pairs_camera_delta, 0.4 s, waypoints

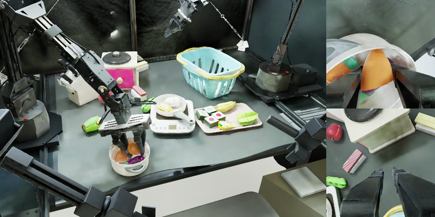R 16 -301 1215, -73 61 31, 23 -20 95, 9. L -79 130 875, 32 85 42, 93 -19 -33, 28. Camera 635, 0 -83 -56

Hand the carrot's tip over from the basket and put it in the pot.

R: position x=+0 y=+0 z=+0 grip=-1 | L: position x=-1 y=+2 z=+6 rotation rx=+0.0 ry=-0.7 rz=+0.2 grip=+13
